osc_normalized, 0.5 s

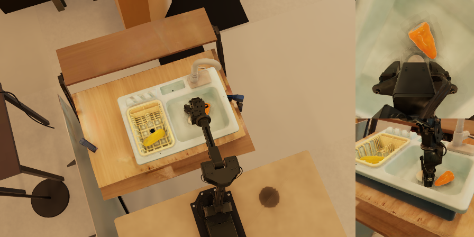R 336 -32 39, 1 2 -100, -82 -57 -1, 55. Camera 42 129 1296, 24 -8 -97, -30 -95 0

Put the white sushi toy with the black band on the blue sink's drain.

[-0.016, 0.038, 0.255, 0.000, 0.001, -0.002, -0.98]
